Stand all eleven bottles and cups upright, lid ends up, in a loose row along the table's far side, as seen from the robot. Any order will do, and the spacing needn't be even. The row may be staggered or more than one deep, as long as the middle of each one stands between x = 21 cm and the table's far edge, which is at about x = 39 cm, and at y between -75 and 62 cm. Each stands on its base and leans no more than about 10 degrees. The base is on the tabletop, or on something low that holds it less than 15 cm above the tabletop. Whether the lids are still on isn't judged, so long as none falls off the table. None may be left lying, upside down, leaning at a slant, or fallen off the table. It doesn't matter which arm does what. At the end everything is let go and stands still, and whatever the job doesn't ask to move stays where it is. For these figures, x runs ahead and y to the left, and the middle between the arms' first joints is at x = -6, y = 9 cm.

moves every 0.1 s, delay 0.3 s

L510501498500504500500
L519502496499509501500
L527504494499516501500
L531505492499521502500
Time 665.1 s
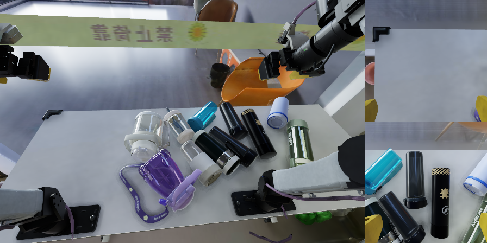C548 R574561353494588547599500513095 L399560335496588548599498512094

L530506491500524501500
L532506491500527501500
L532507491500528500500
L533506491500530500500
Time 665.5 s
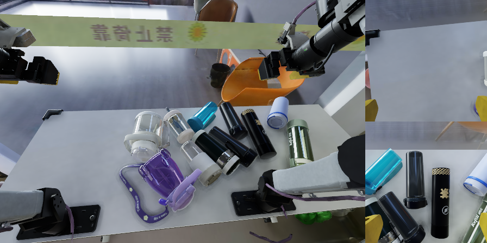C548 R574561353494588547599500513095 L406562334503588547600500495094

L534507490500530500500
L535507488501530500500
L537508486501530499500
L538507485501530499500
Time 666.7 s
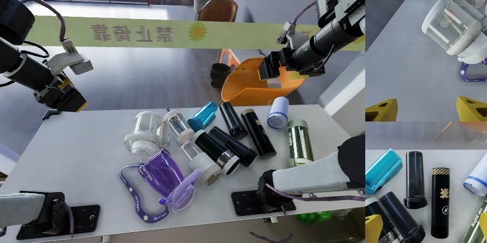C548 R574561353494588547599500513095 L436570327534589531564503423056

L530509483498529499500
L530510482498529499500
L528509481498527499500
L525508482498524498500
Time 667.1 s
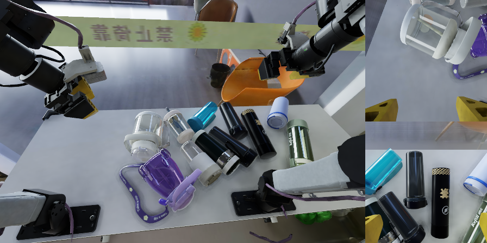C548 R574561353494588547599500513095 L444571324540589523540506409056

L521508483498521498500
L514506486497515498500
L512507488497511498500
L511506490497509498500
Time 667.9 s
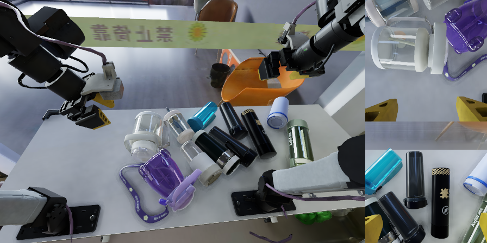C548 R574561353494588547599500513095 L454575319544589511509507401056

L510505492498506497500
L507504493497505498500
L505502494497503498500
L505501493497503498500
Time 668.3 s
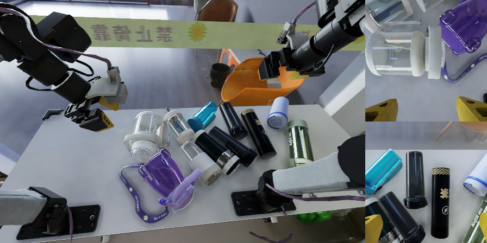C548 R574561353494588547599500513095 L456577318545589508504507400056

L505500493497503498500
L505500493497503498500
L504500494497503498500
L504500494497502498500
L504500493497502498500
L504500493497502498500
L504500493497502498500
L504500493497502498500
L504500493497502498500
L504500493497502498500
L504500494497502498500
L502500495498502498500
L501501496
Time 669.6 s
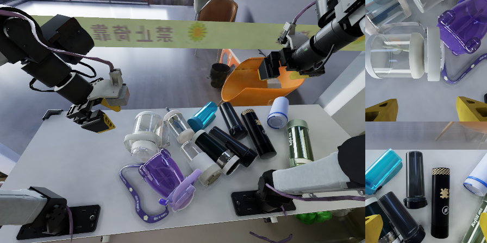C548 R574561353494588547599500513095 L457577318545589507502507400056

L500501496
L500501497
L499501497
L499501497
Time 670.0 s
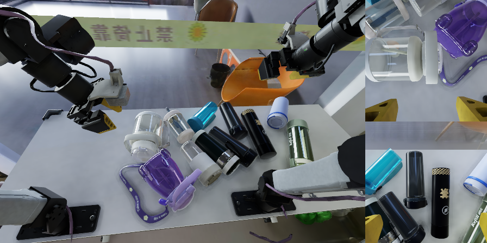C548 R574561353494588547599500513095 L457577317547588506501506400056

L499501497
L499501497
L499501497
L499501497
L499501498
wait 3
L509512499500499501500
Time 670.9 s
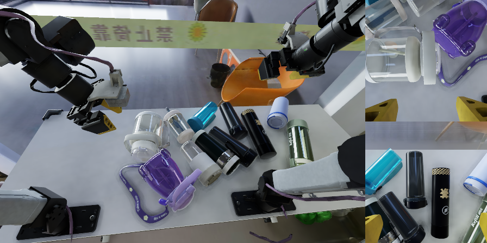C548 R574561353494588547599500513095 L457577317547588505500505400056

L518524498500498503500
L522528499500497503500
L522528506503495503500
L521529513505493502500
L517523514505494502500
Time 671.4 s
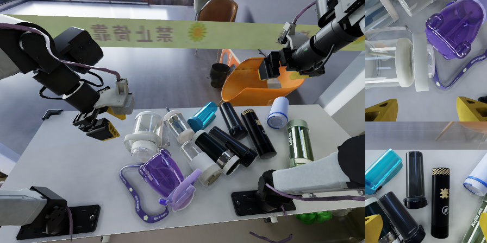C548 R574561353494588547599500513095 L462584313545589499497500400056

L514519516506494501500
L513517517506494500500
L511518515505495500500
L510516513504496501500
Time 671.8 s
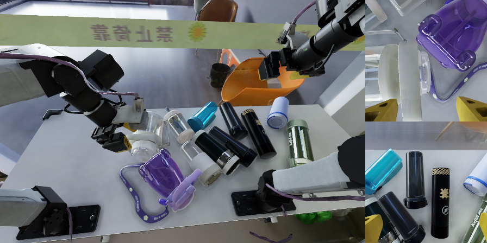C548 R574561353494588547599500513095 L467593313544590500498501400056

L509511513504496501500
L507508512504496500500
L505505511504496500460
L502503510503497501460
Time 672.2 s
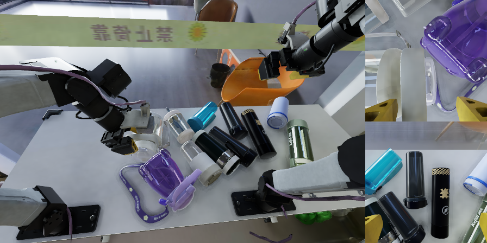C548 R574561353494588547599500513095 L470598314544590501500502400056

L502501509503497501462
L501501508503497501482
L501500508503497501494
L501500507503497501494
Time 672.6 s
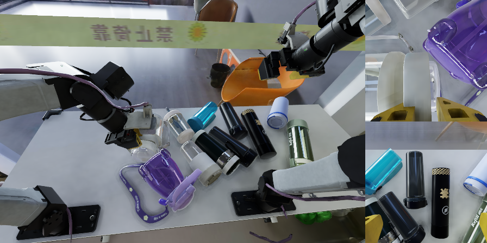C548 R574561353494588547599500513095 L470599314544590502500502400006

L501501507503497502494
L501489508503498501494
L500477508503498501494
L501463511503498501494
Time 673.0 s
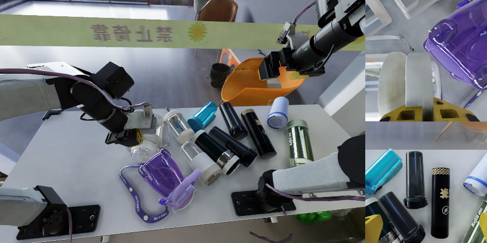C548 R574561353494588547599500513095 L471599315544590502501502400006

L501454514504498501494
L500447519504498502494
L498444522503498503494
L496444533502499504494
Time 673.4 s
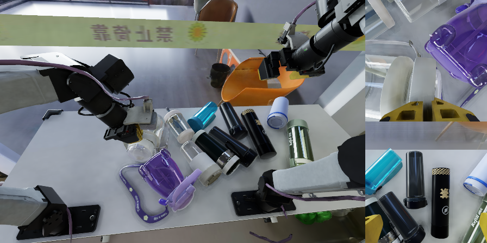C548 R574561353494588547599500513095 L472591316544590503501503400006

L493447540501499504494
L486461539500495504494
L479472534500492503494
L478479523500491502494
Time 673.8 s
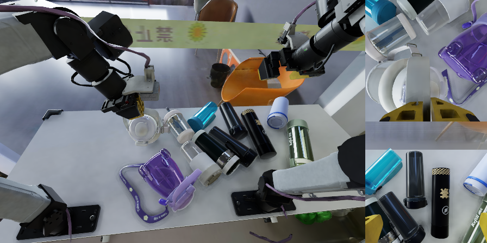C548 R574561353494588547599500513095 L473571329544590507503507400006

L474479525503487500494
L470480528504482499494
L476484524505484499494
L474484524505482499494
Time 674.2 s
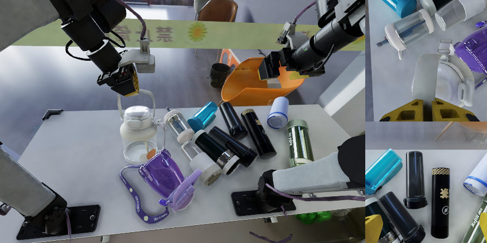C548 R574561353494588547599500513095 L467566336541591508511504401006

L470485524504480500494
L464484525504476499494
L458484526504474499494
L458485523504473499494
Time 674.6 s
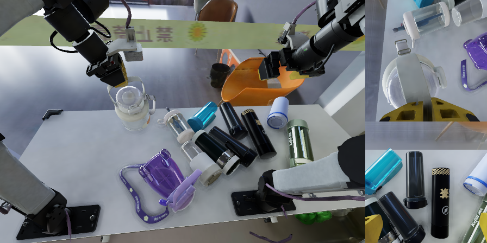C548 R574561353494588547599500513095 L457564343539591516530504405006

L457483522505473500494
L455483522506473500494
L453482521507473500494
L466484517507480501494
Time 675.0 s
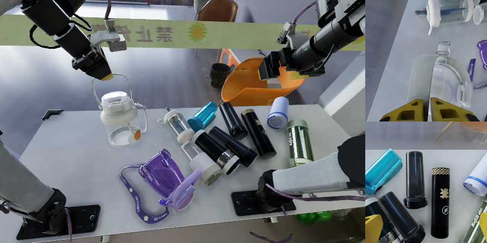C548 R574561353494588547599500513095 L446563348535591522550502414006

L466483515508480501494
L463483514508479501494
L470483512508483500494
L464483512508481501494
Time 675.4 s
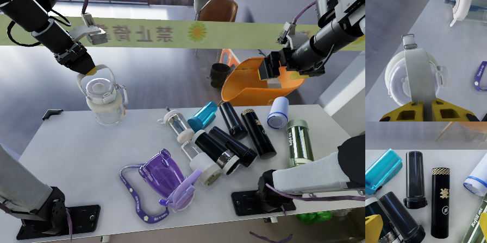C548 R574561353494588547599500513095 L434563351529592528568501426006

L462483512508479501494
L469483511508483501494
L462483511508480502494
L458483511508479503494
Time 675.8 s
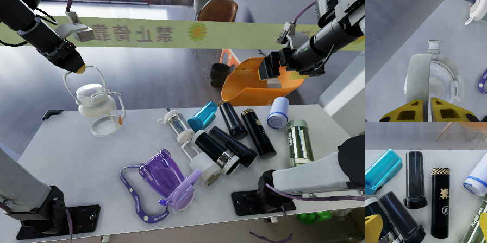C548 R574561353494588547599500513095 L424563353525592531579499439006

L464483510509482503494
L460484510508480503494
L459486509507479502494
L467486508507483502494
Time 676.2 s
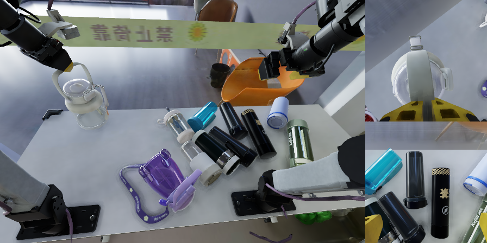C548 R574561353494588547599500513095 L413562353519592535589499454006

L462487508507481502494
L459488507507479503494
L465488508507482503494
L459489507507480504494
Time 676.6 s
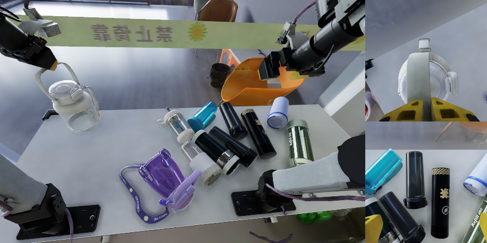C548 R574561353494588547599500513095 L404562353514592537595498469006

L455490507507478504494
L461490507507482504494
L460492506506481504494
L464494505505482503494
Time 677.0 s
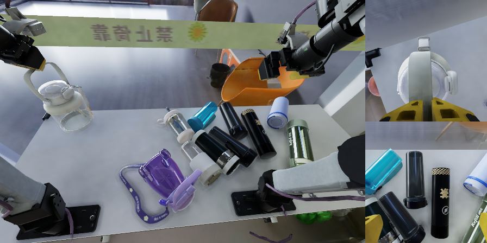C548 R574561353494588547599500513095 L394562351508592538599497486006

L464495505505482503494
L465497504505483503494
L470498505506486504494
L473499506505488504494
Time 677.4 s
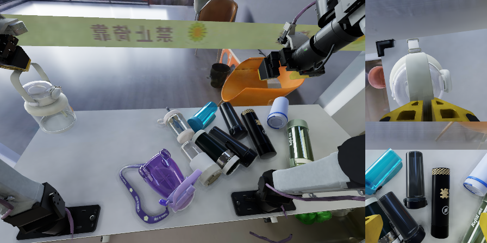C548 R574561353494588547599500513095 L385563350502592539600496502006

L475496506506489505494
L477492506507490506494
L478493505506491506494
L479492504506492506494
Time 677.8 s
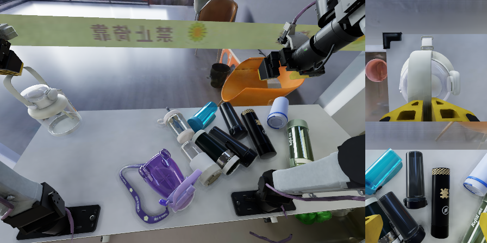C548 R574561353494588547599500513095 L380565349501592538599494512006

L480490504507492506494
L482490504506492506494
L485488505506494506494
L487486505507495507494
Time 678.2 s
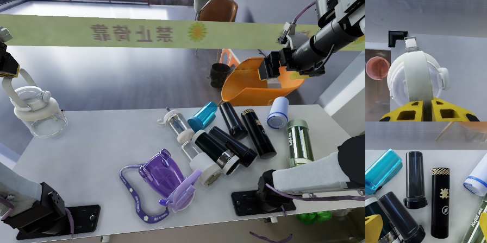C548 R574561353494588547599500513095 L376567349499593538598494517006

L487486505507495507494
L487486505507495507494
L487484505507495507494
L488483504507496507494
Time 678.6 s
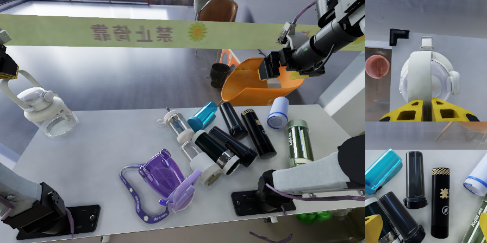C548 R574561353494588547599500513095 L376569349499593537598494519006

L488483504507496507494
L489483504506496507494
L489484504506496507494
L489483504506496507494
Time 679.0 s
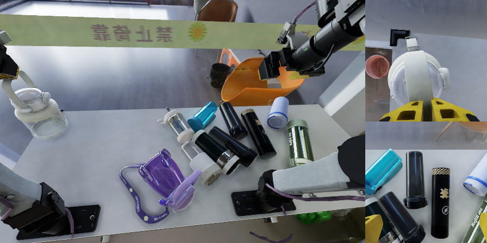C548 R574561353494588547599500513095 L376569349498593538598494519006

L489483504507496507494
L489483504507496507494
L489483504506496507494
L489483504507496507494
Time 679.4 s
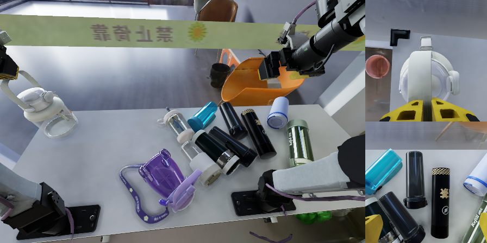C548 R574561353494588547599500513095 L375569349498593538598494520006

L489483504507496507494
L489483504507496507494
L489483504507496507494
L490483504507496507494
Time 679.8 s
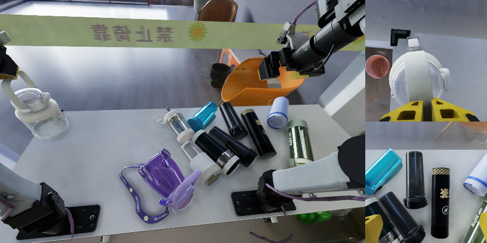C548 R574561353494588547599500513095 L375569349498593538598494520006

L491484504506497506494
L493487503505497505494
L494490503503498504494
L494491503503498504494
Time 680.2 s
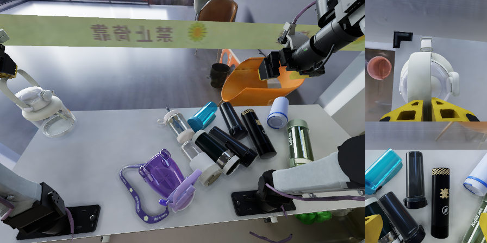C548 R574561353494588547599500513095 L374567349495591540598496521006

L494491502503499503494
L495491503503499503494
L495491503504499503494
L496491503504499503494
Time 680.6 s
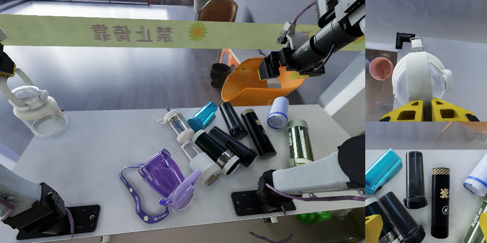C548 R574561353494588547599500513095 L374567349494592540598497522006

L496491503504499503494
L496491503503499503494
L497491503503499503494
L497491503503499502494
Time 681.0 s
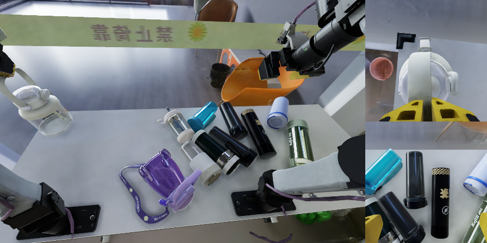C548 R574561353494588547599500513095 L374567349494591540598497522006

L497491503503499502494
L497491503503499503494
L497491503503499503494
L497491503503499503494
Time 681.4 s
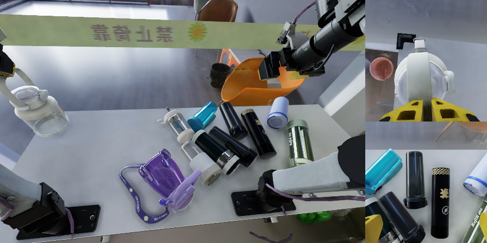C548 R574561353494588547599500513095 L374567349494591540597497522006

L497491503503499502494
L497491503503499503494
L497491503503500502494
L497492502503500502494
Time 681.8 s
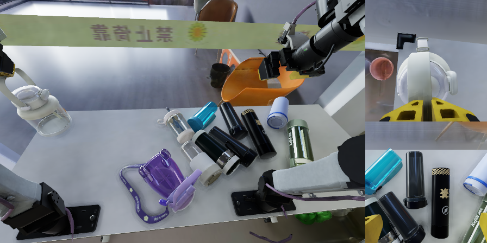C548 R574561353494588547599500513095 L374567349494591540597497522006

L497492502503500502494
L497493502503500502494
L497493502503500502494
L497493502503500502494
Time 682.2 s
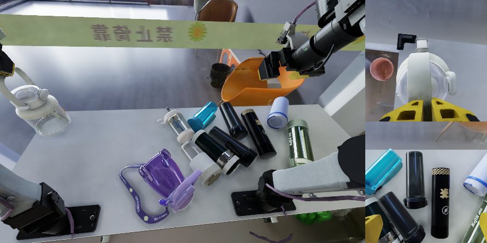C548 R574561353494588547599500513095 L373566349493591541597497522006

L498493502503500502494
L498493502503500502494
L498493502502500502494
L498494502
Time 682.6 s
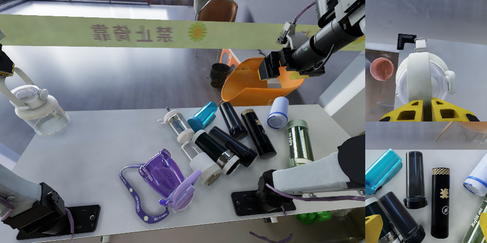C548 R574561353494588547599500513095 L373566349493591541597497523006

L498494502
L498495502
L498495501
L498495502
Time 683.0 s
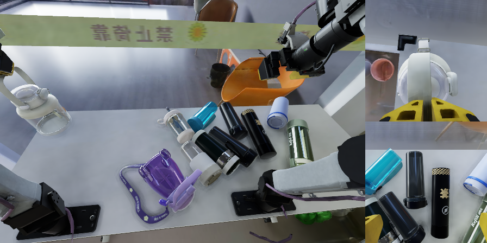C548 R574561353494588547599500513095 L373566349493591541597497523006

L498496501
L499497501
L499497501
L499497501
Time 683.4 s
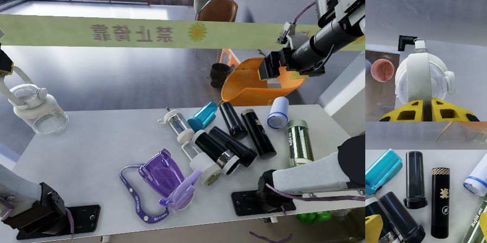C548 R574561353494588547599500513095 L373565350493591542597498523006

L499497501
L499497501
L499497501
L499497501
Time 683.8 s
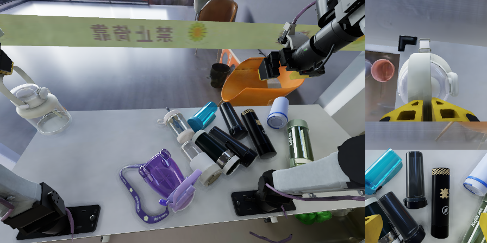C548 R574561353494588547599500513095 L373565350492591542597498523006

L499498501
hold
hold
L499508496
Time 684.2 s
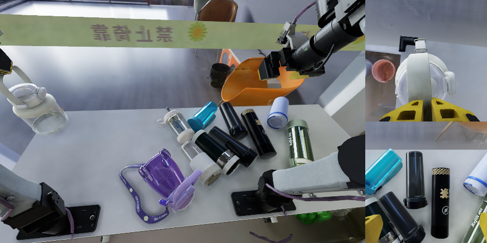C548 R574561353494588547599500513095 L373565350492590542597498523006

L499517492500499501494
L499524492
L498525495
L496520501
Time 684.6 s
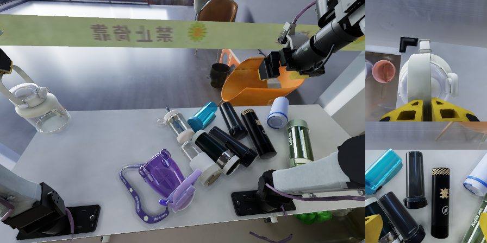C548 R574561353494588547599500513095 L373566349491590542597498523006

L496518502
L497517501499500500494
L499517499
L499513498498500500540
